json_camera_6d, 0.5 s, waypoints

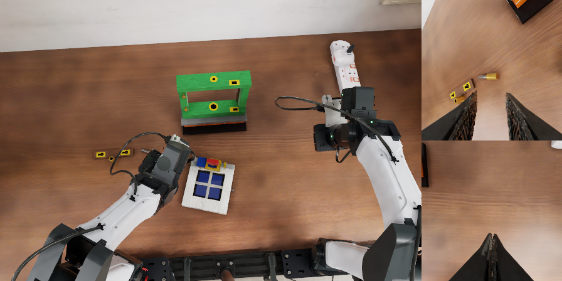R 303 -7 830, -3 3 100, 100 -7 3, 0. L -154 54 879, -27 -28 92, 76 52 38, 36. Camera 909, -1 -36 -93
{"right": {"position": [0.303, -0.007, 0.830], "rotation": [-0.072, -0.997, 0.023, 0.997, -0.071, 0.033], "gripper": 0.000}, "left": {"position": [-0.154, 0.054, 0.879], "rotation": [0.585, -0.808, -0.070, 0.764, 0.521, 0.380], "gripper": 0.036}}

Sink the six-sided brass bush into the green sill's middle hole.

{"right": {"position": [0.306, -0.013, 0.824], "rotation": [-0.075, -0.997, 0.008, 0.997, -0.075, 0.028], "gripper": 0.000}, "left": {"position": [-0.193, 0.067, 0.881], "rotation": [0.288, -0.919, -0.271, 0.844, 0.110, 0.525], "gripper": 0.034}}
